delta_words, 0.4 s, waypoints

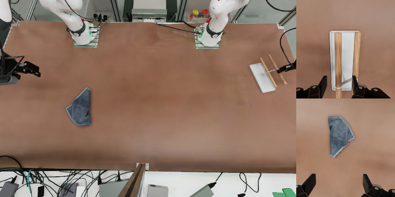R -542 604 309, 0 100 8, -99 1 -12, 88. L 879 878 485, -4 99 14, -98 -1 -21, 51. Camera 1043, -1 95 32, 100 1 0

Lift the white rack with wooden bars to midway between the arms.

L right 3 down 35 away 2 tipaway 0 open 1
